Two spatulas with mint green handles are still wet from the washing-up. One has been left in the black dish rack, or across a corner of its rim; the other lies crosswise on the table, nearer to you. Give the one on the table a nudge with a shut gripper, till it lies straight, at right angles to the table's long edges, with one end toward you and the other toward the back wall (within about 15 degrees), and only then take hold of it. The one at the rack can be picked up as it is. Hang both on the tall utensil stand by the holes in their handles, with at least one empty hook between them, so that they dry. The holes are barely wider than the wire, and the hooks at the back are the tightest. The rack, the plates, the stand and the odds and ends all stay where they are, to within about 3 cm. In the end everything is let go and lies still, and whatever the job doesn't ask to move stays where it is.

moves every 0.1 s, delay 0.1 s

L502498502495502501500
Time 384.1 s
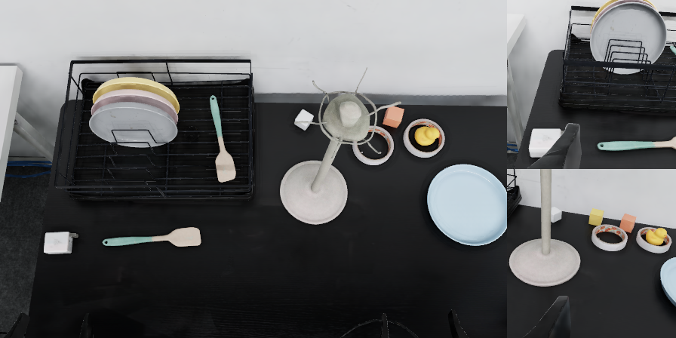C572 R567703253497530595599487507100 L422701251503531595600494499100

L504496503490503502500
L509490511481506504491
L513486518475508505491
L517486531473509507488
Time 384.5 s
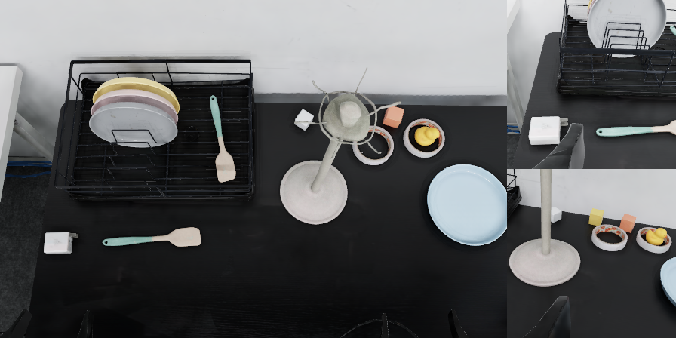C572 R567703253497530595599487507100 L424699254506548587600496495092

L520489540474509508493
L525496551476507508490
L529500558478505507492
L534508563482503506489
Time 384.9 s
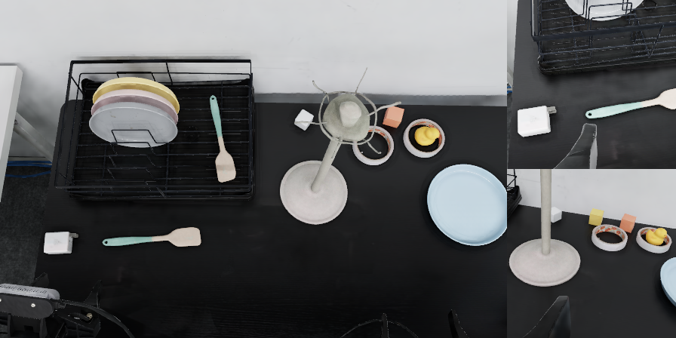C572 R567703253497530595599487507100 L431695269508572569599502486078

L538513565484502505493
L541520563488501504491
L542525562489501503494
L543527559492499501491
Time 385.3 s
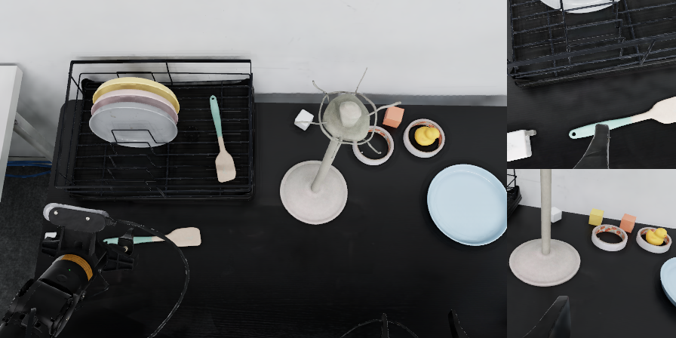C572 R567703253497530595599487507100 L443702291506583555598504483066

L544530558494498499493
L546533555496497497491
L547535554497496496494
L548535554499495494491
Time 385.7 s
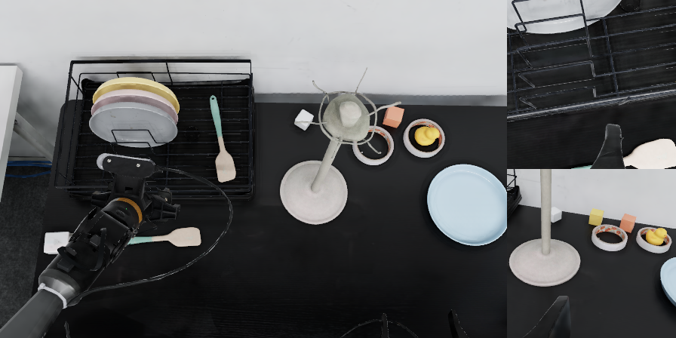C572 R567703253497530595599487507100 L457713310506587550599502486055

L549534554501494492493
L544530549502494491492
L541525543503494490495
L531517533503495491495
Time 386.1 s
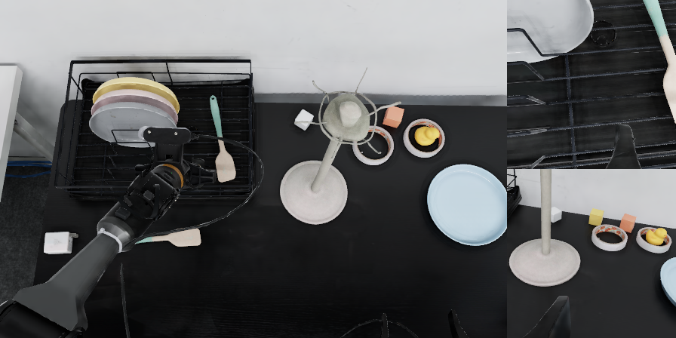C572 R567703253497530595599487507100 L469724327509586551600494493044

L525512524503496492500
L517506514502497494500
L512502506501499496500
L508500502
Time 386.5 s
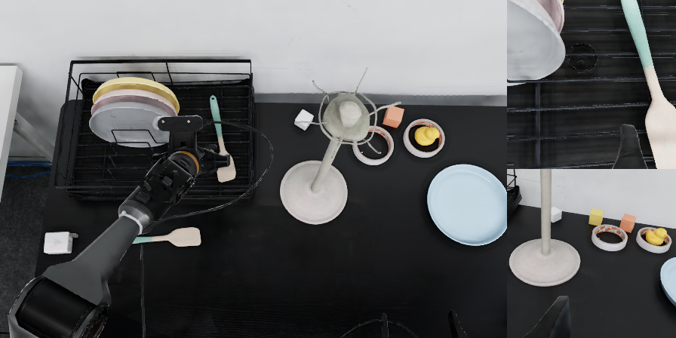C572 R567703253497530595599487507100 L474728333511584553599490496042

L507499501
L507499501
L506499501
L505500501
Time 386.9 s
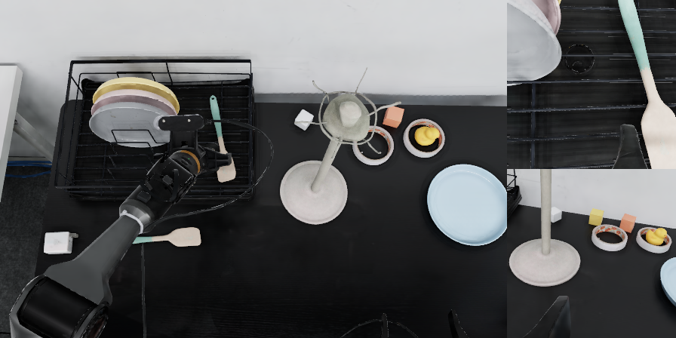C572 R567703253497530595599487507100 L475727333512584553599488496042

L504500500
L502500500
hold
hold
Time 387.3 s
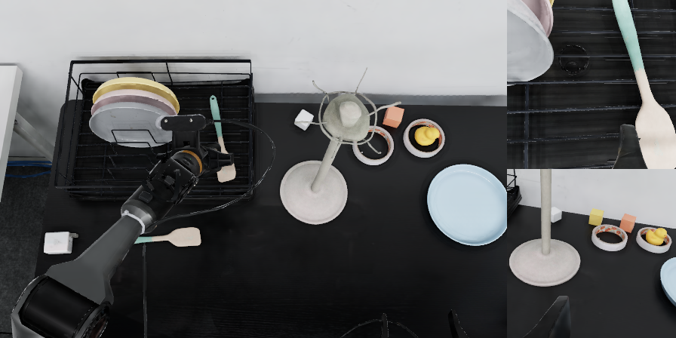C572 R567703253497530595599487507100 L476727333513584553599488496042

hold
L502508504499500499500
L505515509
L508528514496500498500
L508537518495500497500
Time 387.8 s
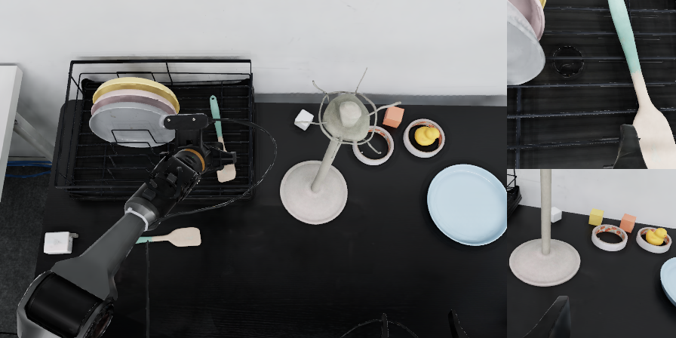C572 R567703253497530595599487507100 L478731336514584552599486496042

L508540518495500497500
L505540516495499498500
L502534515496499499500
L501529514
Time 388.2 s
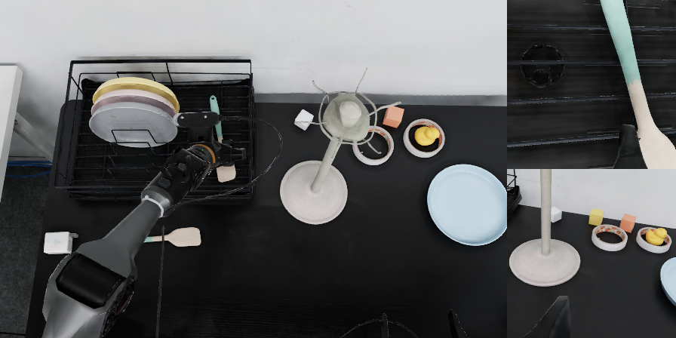C572 R567703253497530595599487507100 L482745342518586549598482495042

L499521511
L497516508
L496512506
L495509505
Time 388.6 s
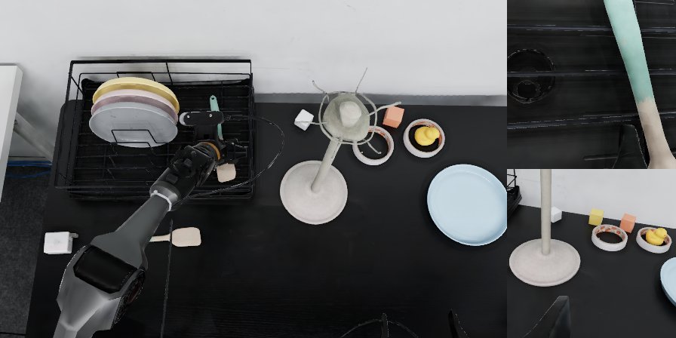C572 R567703253497530595599487507100 L484751345518586548598482495042

L495506503
L494503501
L494502500
L494501500
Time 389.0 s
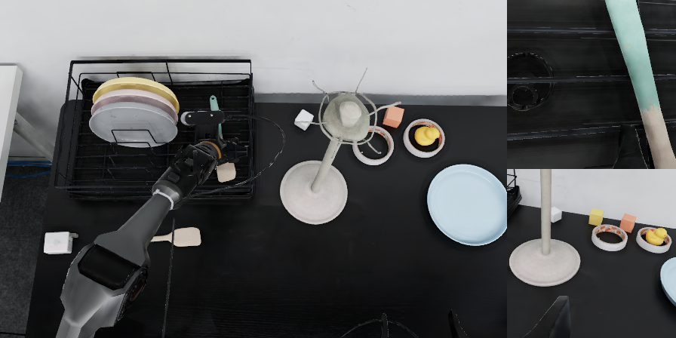C572 R567703253497530595599487507100 L484752345518586548598482495042

L494501500
L494501499
L495501499
L496501499
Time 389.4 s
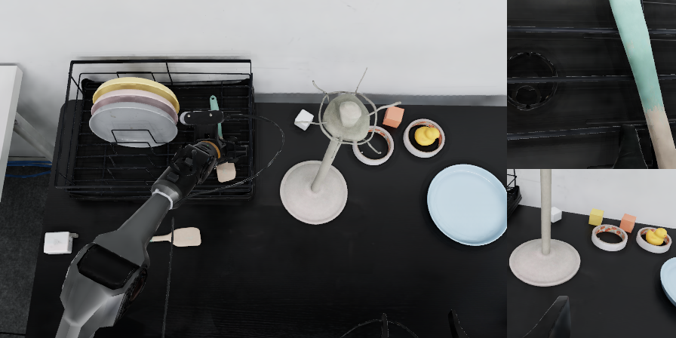C572 R567703253497530595599487507100 L483752346518586548598482496042

L496501499
L497501499
L497501500
L498501500
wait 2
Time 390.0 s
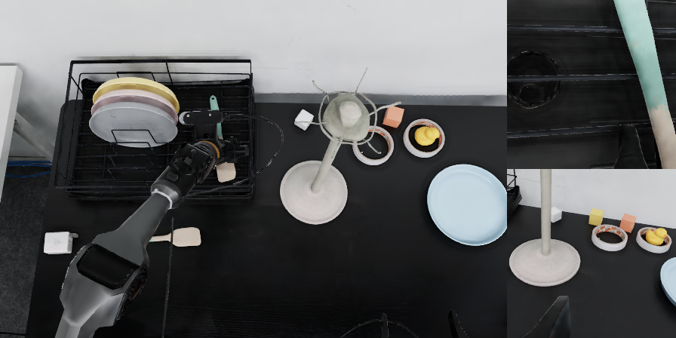C572 R567703253497530595599487507100 L483752345517586547598482496042

hold
hold
L500500500500500500460
L500500500500500500460
L501500500500500500473
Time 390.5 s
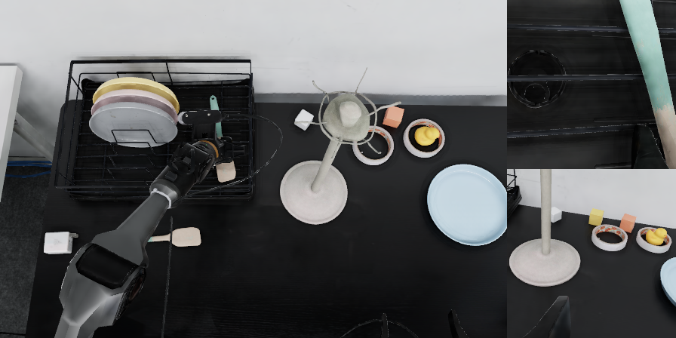C572 R567703253497530595599487507100 L482752346517586547598482497013

L502501499500501500488
L502500499500501500488
L503500499501501500488
L502500499
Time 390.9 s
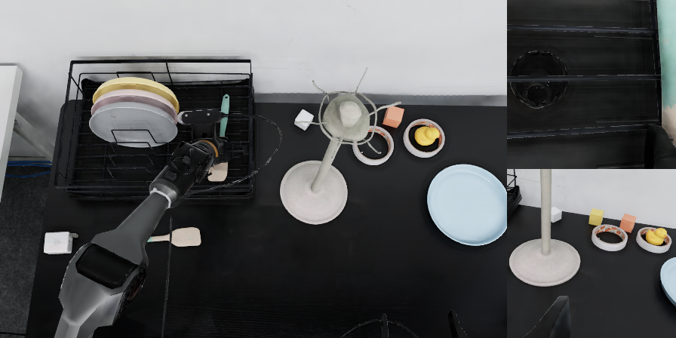C572 R567703253497530595599487507100 L482752346517587547598482497012

L502500500
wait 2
L501492500502500499490
L500484499503500499490
L500467499505500497490
L500450502508500496490
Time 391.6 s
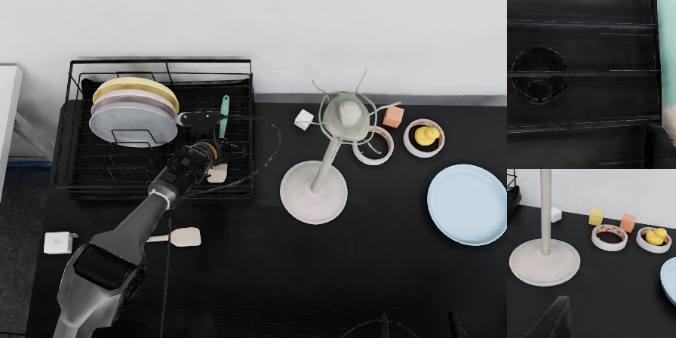C572 R567703253497530595599487507100 L481751344517587547598482496012

L502432505512500495490
L502424505514500494490
L501421500513498491490
L499422495513497489490
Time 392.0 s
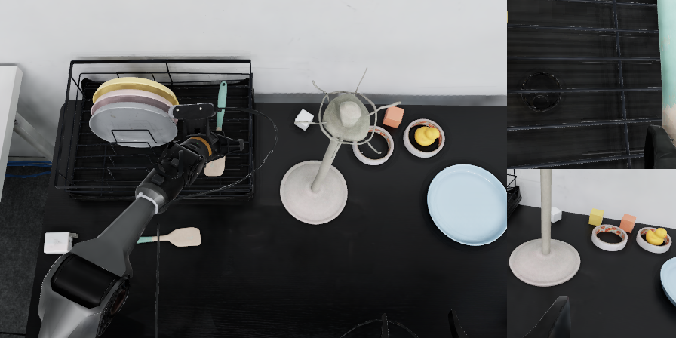C572 R567703253497530595599487507100 L481728344523578558597476494012

L500434484507489479490
L501445474502482470490
R495494500497499505500 L505452465499478462490
R489489499494497509500 L508453459499477459490
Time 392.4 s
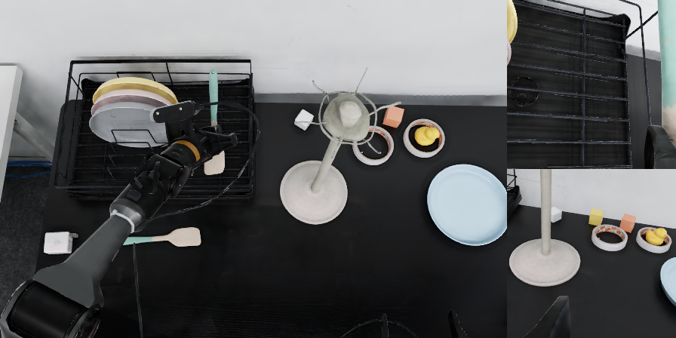C572 R567703253497531595599488507100 L481714336531570564588454508012

R475475500488494519489 L513446452501479458490
R463465500483491527489 L517440447504481458490
R451457503478489532485 L518436442506486460490
R445454505476488533490 L516436440508490462490
